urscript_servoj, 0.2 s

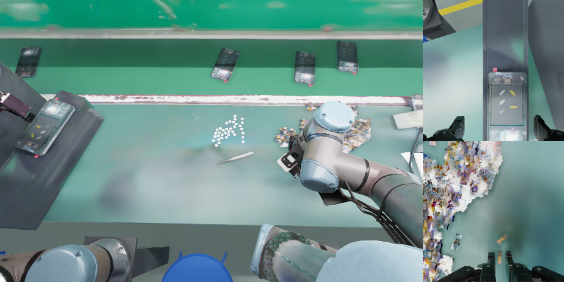R joints 71 -96 147 -141 -90 -116, 328 -277 17, 0 0 -100, -99 -14 0, 16. L joints 98 -105 112 -97 -89 27, 359 495 263, 0 0 -100, 31 95 0, 88. Camera 71 -16 754, 41 2 -91, 2 -100 -1
servoj([1.2444, -1.6706, 2.5655, -2.4597, -1.5795, -2.0222]) # right
rq_move(209) # right
servoj([1.7146, -1.8255, 1.9461, -1.6892, -1.5601, 0.4707]) # left
rq_move(0) # left

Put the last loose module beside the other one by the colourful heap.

servoj([1.2371, -1.8360, 2.5031, -2.2324, -1.5795, -2.0295]) # right
rq_move(93) # right
